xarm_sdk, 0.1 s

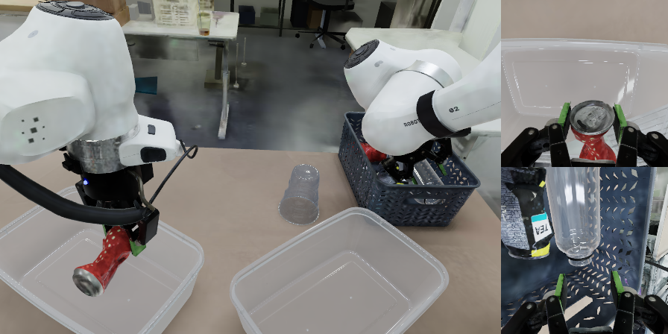R 512 -410 108, 1 -64 -77, 1 -77 64, 55. L 288 188 134, -1 0 -100, -51 -86 0, 50. Camera -83 20 573, 79 -5 -61, -1 -100 6
right.set_servo_cartesian([512.3, -410.2, 107.8, 140.2, 0.0, 0.9])
right.set_gripper_position(557)
left.set_servo_cartesian([288.4, 188.1, 133.9, -180.0, 0.4, -30.9])
left.set_gripper_position(502)

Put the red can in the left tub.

right.set_servo_cartesian([511.3, -415.5, 84.1, 140.2, -0.3, 0.8])
right.set_gripper_position(554)
left.set_servo_cartesian([290.1, 188.1, 103.9, -180.0, 0.1, -30.9])
left.set_gripper_position(104)
